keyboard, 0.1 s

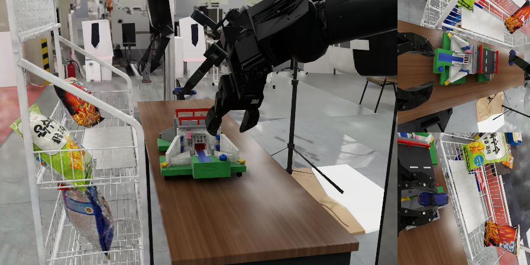R -40 245 1253, -64 77 3, 9 4 99, 31. L 66 276 929, -13 76 63, 98 0 20, 56. Camera 438, 0 29 96, 100 0 0

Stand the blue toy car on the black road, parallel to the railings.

R> d3 r1 s10 q1 x18 L> x1
